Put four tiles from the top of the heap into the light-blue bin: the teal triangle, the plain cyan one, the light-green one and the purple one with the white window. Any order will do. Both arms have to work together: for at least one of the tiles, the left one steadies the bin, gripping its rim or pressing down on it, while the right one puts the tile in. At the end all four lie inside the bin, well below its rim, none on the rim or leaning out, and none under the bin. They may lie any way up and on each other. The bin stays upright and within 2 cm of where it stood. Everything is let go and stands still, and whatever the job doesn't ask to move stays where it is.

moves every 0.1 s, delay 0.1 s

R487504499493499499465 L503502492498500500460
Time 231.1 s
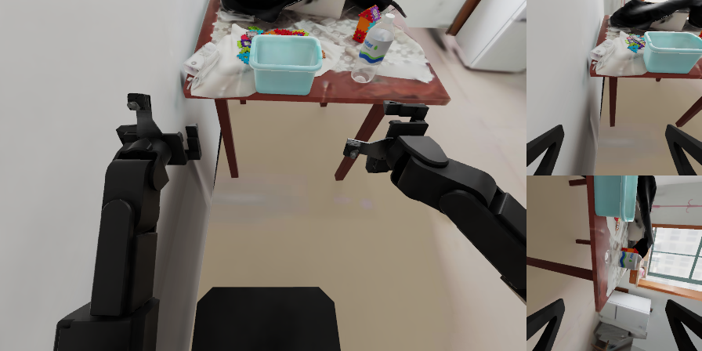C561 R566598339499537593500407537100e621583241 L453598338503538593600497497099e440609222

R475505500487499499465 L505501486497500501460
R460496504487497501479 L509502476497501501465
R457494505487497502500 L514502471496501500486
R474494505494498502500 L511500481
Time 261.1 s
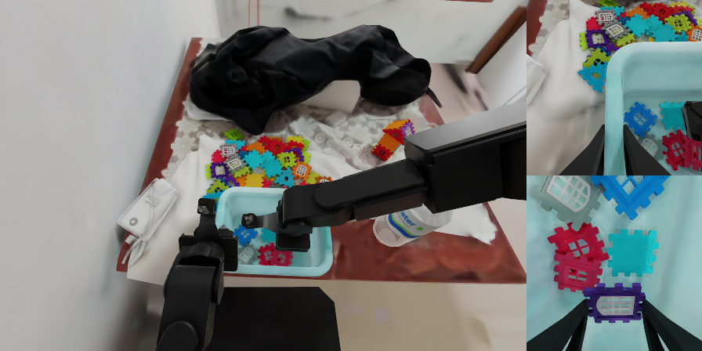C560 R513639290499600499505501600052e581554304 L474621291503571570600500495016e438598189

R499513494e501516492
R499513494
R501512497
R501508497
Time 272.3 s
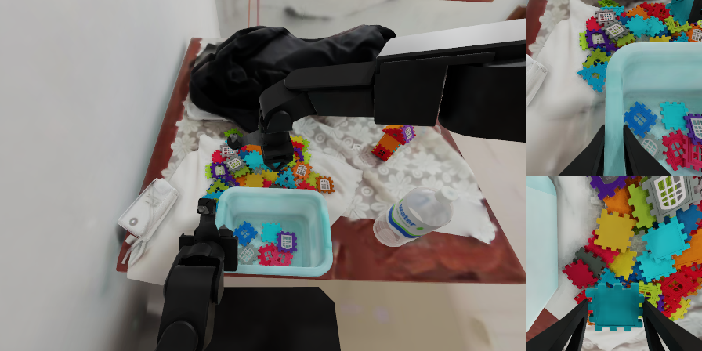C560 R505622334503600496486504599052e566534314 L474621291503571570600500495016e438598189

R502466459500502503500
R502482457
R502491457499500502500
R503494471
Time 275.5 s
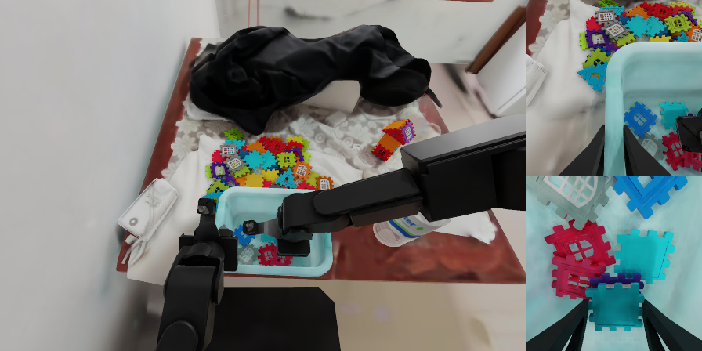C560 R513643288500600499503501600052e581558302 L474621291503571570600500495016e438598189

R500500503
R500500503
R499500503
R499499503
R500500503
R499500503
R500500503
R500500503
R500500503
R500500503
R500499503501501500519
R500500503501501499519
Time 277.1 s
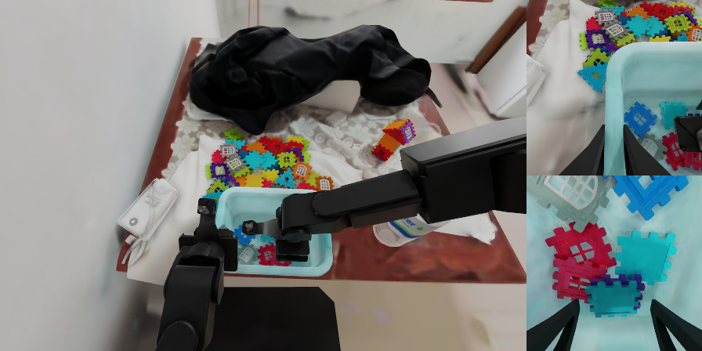C560 R513643288500600499504501600070e581558301 L474621291503571570600500495016e438598189

R500487501
R499473501
R496457499500501502500
R498449503501504502500
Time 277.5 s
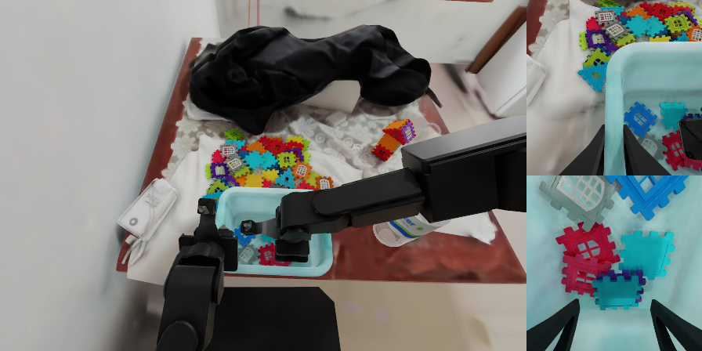C560 R513638288501600498505502600070e582557302 L474621291503571570600500495016e438598189

R499452502500510502500
R497458500499515503500
R497463500498517504500
R499465502498517503500e505481506
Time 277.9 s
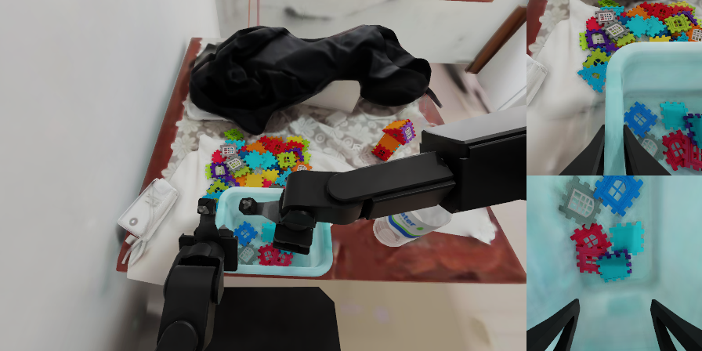C560 R512622289500600498523502597070e586552303 L474621291503571570600500495016e438598189

R499472508499517503500e501477509
R499475517501515502500
R499485520499516501500
R498489526499517502500
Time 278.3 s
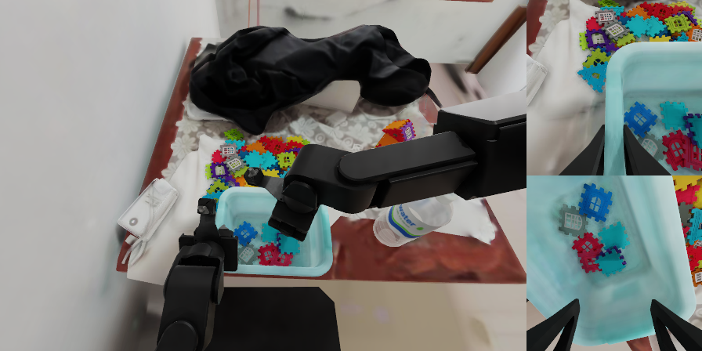C560 R512612293496600497548504588070e587546305 L474621291503571570600500495016e438598189

R500495532499519501500e500487505
R502499537499520500500e499486506
R503498542501519499500
R501499540499520501500
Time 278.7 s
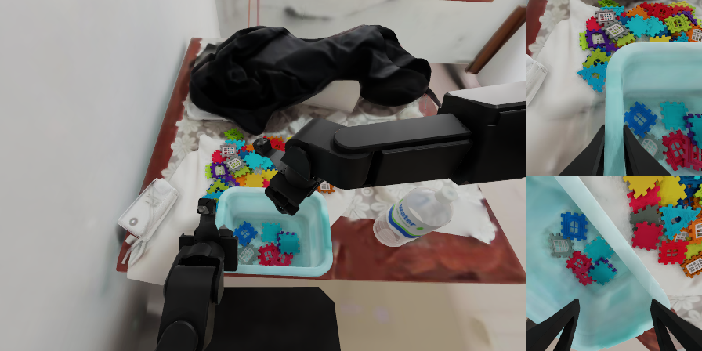C560 R513611305494600496569507572070e588544305 L474621291503571570600500495016e438598189

R498499538499519502500
R497500536499519501500e492497505
R496502532498519501500e489498505
R497499536499519501500
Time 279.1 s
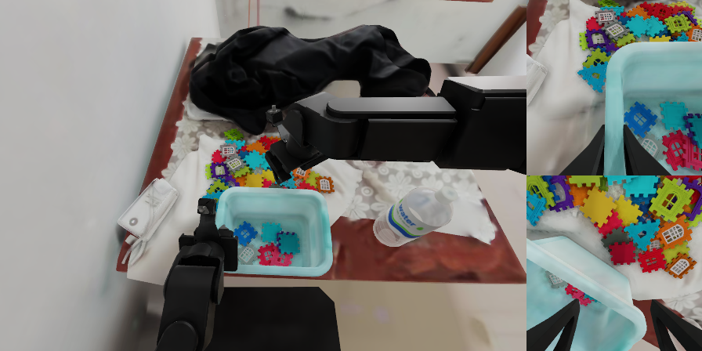C560 R513611319492600496586509550070e587544305 L474621291503571570600500495016e438598189

R497501534499520502500
R497507529499520501500
R497520514497519501500
R496529504496518502500
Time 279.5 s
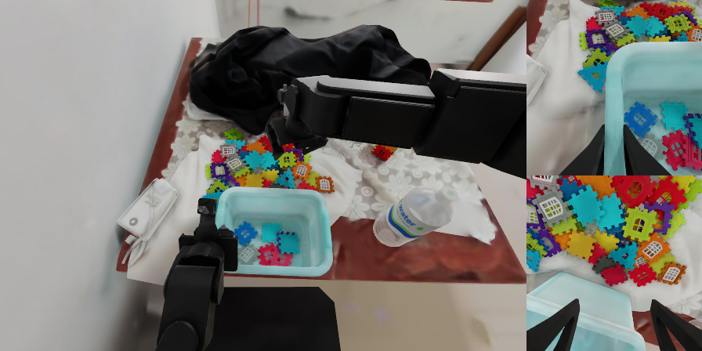C560 R513612332490599500596510525070e584547306 L474621291503571570600500495016e438598189

R497534497496515502500
R497531497497511501500
R496522498498507501500
R496517499499503501500
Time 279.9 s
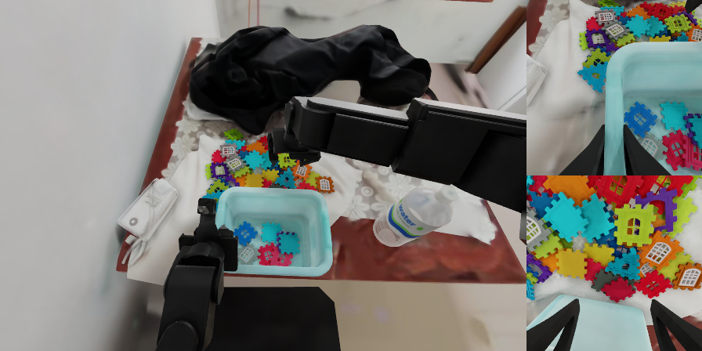C560 R513624333488599500599512506070e581557303 L474621291503571570600500495016e438598189

R497515499
R498515498
R497513498
R497508498
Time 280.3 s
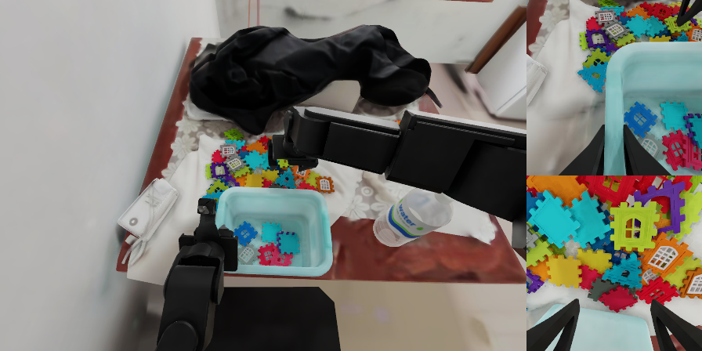C560 R513630333488599500599512504070e580560301 L474621291503571570600500495016e438598189

R497506499
R496507499
R496508498
R496509497
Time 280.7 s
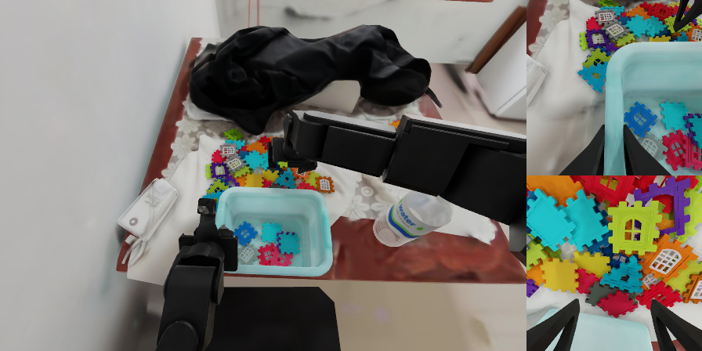C560 R513633333488599500599512504070e579562300 L474621291503571570600500495016e438598189

R497508498
R497504499
R497501499
R496500499
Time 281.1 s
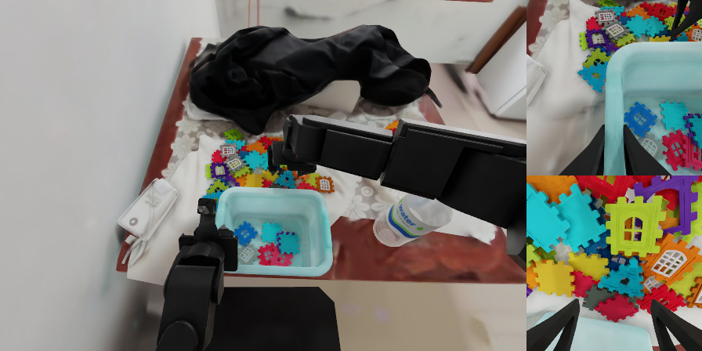C560 R513635332488599499599512503070e579563300 L474621291503571570600500495016e438598189

R496500499
R496500499
R496500499
R496500499
R497500499
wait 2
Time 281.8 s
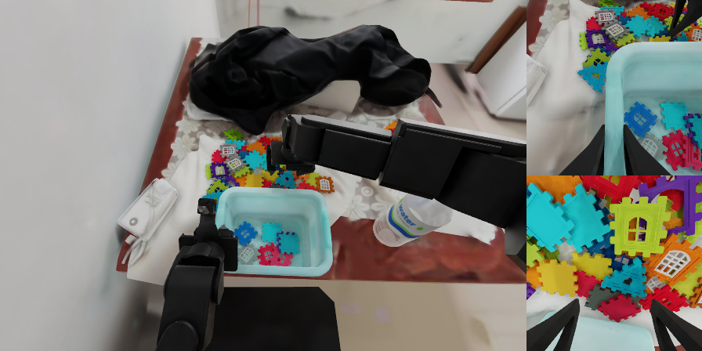C560 R512635332488599499599512504070e578563300 L474621291503571570600500495016e438598189

hold
R501505500500500498500
R501510501500501497500
R502514500500501495500
R504515499499501494500
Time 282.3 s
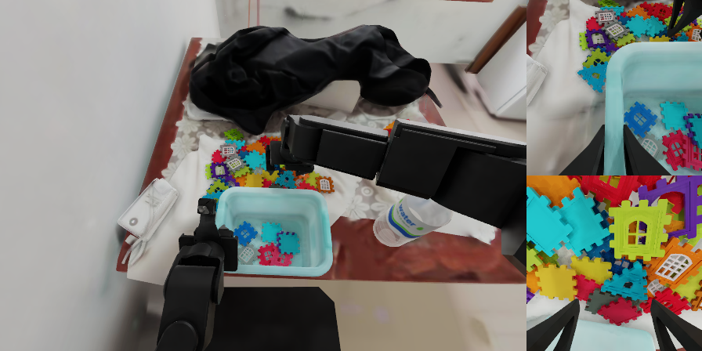C560 R512636333489599499599511502070e577563300 L474621291503571570600500495016e438598189

R505513500500500495500
R504511501500500497500
R503510499
R502510498
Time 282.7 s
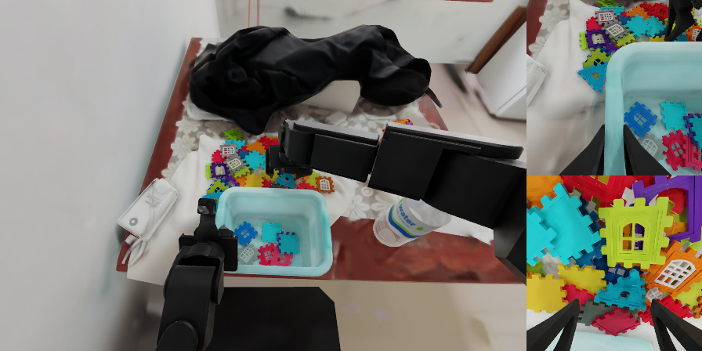C560 R513641333493600499600507501070e574564300 L474621291503571570600500495016e438598189

R501507498
R501506499
R501507500
R501506499
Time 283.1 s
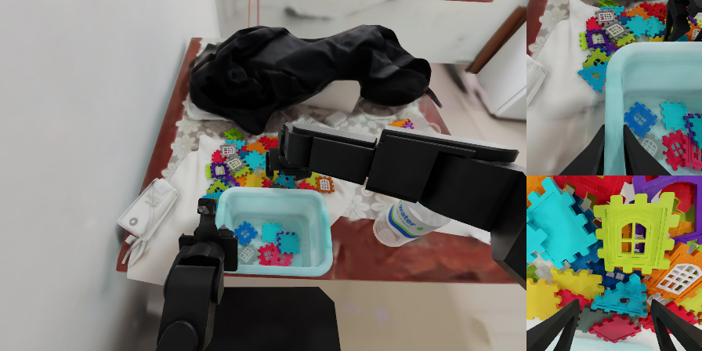C560 R513643333493600498600507501070e573566300 L474621291503571570600500495016e438598189

R501504499
hold
hold
hold
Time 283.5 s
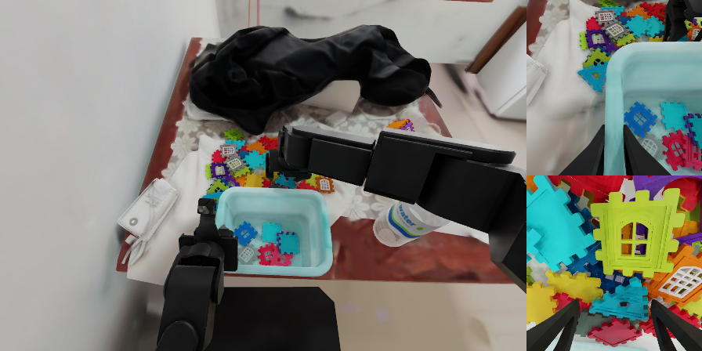C560 R513644333494600498600506501070e573566299 L474621291503571570600500495016e438598189

hold
R501501500501499499495
R501502500501500499495
R500501500500500500492
R500501499500500500492
R500501500500500500492
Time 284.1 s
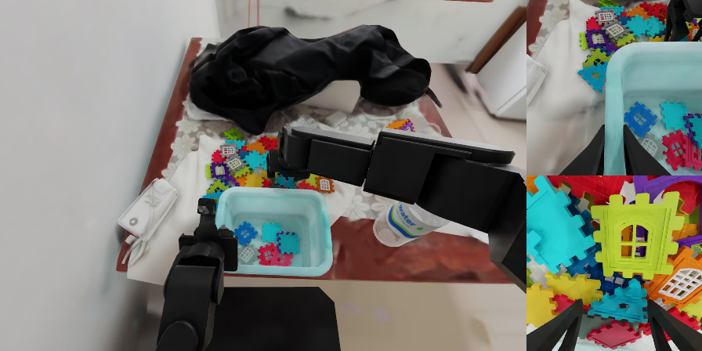C560 R513644333494600499600506502061e573566299 L474621291503571570600500495016e438598189

R500500500500500500492
R500500500500500500492
R501500500500500500492
R501494501500500500495
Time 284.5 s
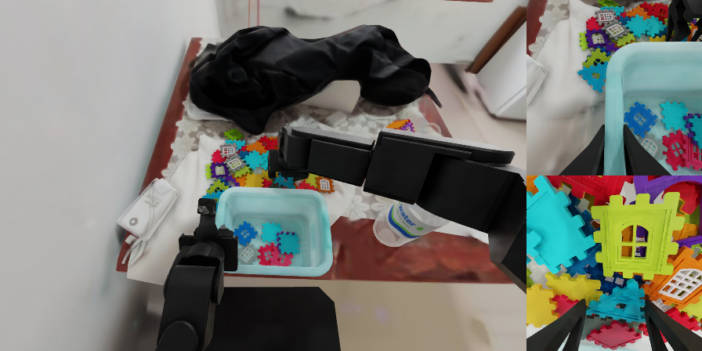C560 R513645333494600499600506502057e573566299 L474621291503571570600500495016e438598189

R501487502500500500506
R500475504
R499466505
R500455508
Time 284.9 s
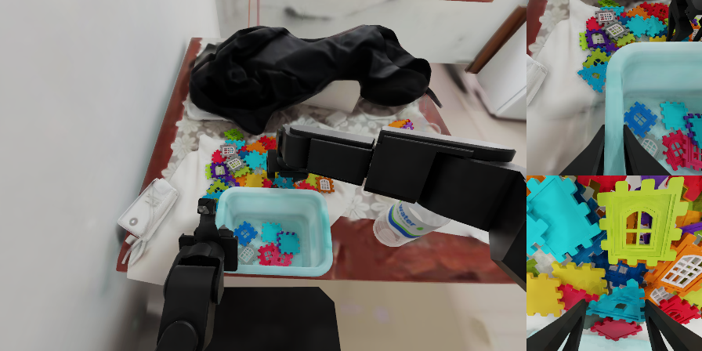C560 R511641332494600497600506501057e573565300 L474621291503571570600500495016e438598189

R504451506
R503468504
R501485503
R502497500
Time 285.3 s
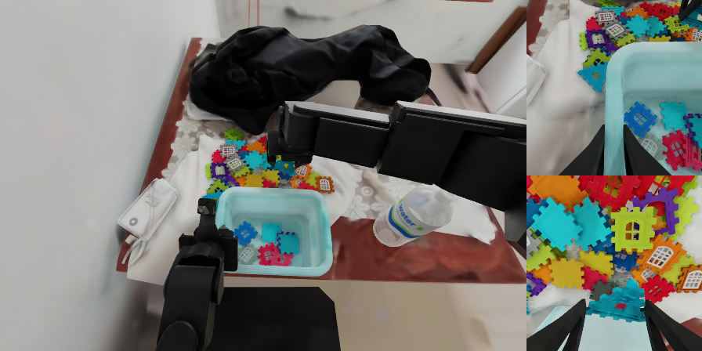C560 R511627334494600500600506502057e576557304 L474621291503571570600500495016e438598189

R503498500
R503498500
R503498500
R503498500
R503498499
R503499499
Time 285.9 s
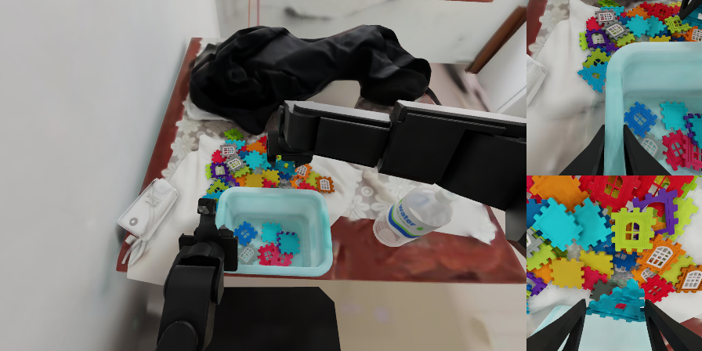C560 R512627334494600500600506503057e576557304 L474621291503571570600500495016e438598189

hold
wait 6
R500488498500493499500
R500476497500485499500
R500469498503481500500
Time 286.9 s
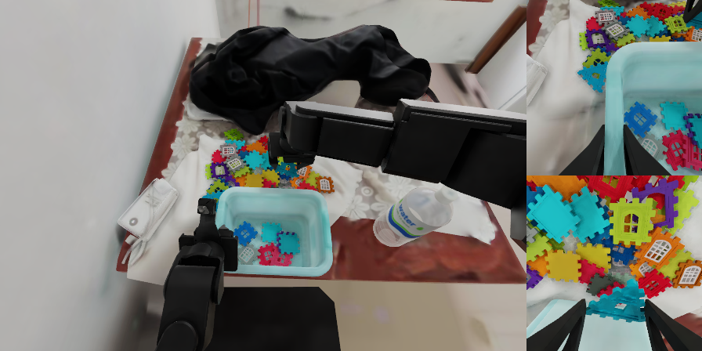C560 R512625332495600497599505509057e577555305 L474621291503571570600500495016e438598189

R500470496503482500500
R500478487502481500500
R499481485502481500500
R500484482502481500500
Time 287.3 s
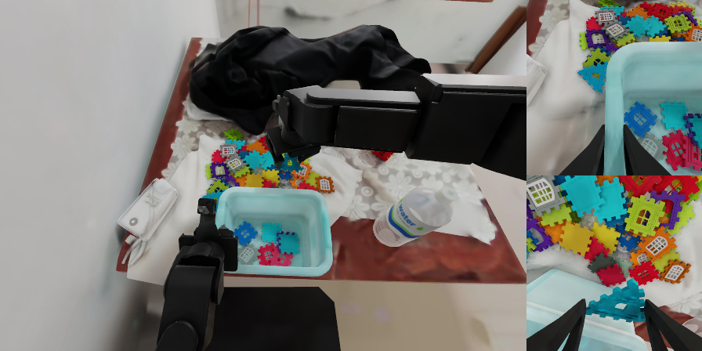C560 R512615328495600496594506534057e581545307 L474621291503571570600500495016e438598189

R499487480503480500500
R499492475503480499500
R499495472502481499500e502485503
R499496470501481500500e501486503
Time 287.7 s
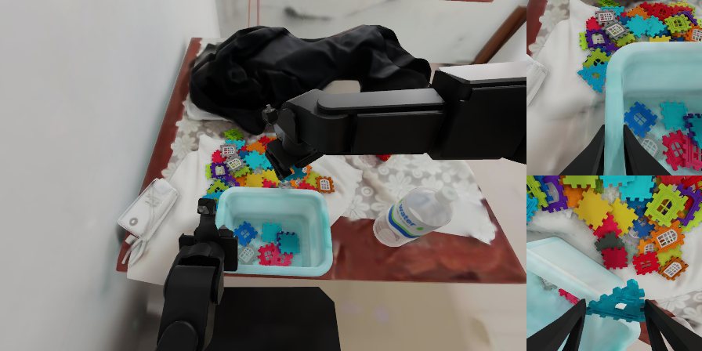C560 R512612318497600497581504558057e584540308 L474621291503571570600500495016e438598189

R500496469501480500500
R500497469502480500500
R499498469502480500500
R499497469502481500500
